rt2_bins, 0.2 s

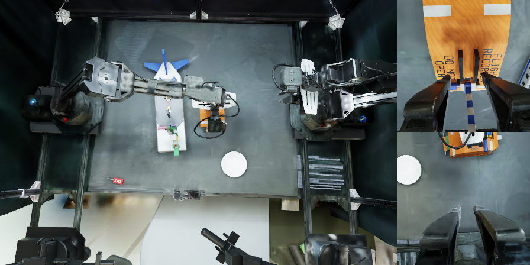R -4 -262 257, 0 48 -88, 100 0 0, 17. L 41 -63 65, 20 0 -98, -7 100 -1, 41. Camera -248 -16 963, 18 0 -98, 3 -100 0

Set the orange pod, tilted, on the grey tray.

0 128 128 128 128 128 128 192 128 128 128 128 128 128 90
